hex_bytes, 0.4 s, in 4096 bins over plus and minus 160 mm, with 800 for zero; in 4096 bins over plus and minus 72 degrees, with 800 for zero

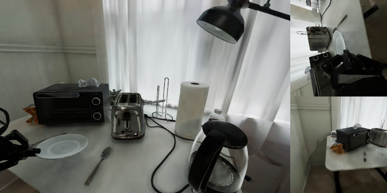R -371 329 318, 61 58 54, -39 81 -44, 4. Camera 416, 1 34 94, 100 -2 0

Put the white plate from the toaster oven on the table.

7FF9578F9803804805FFF
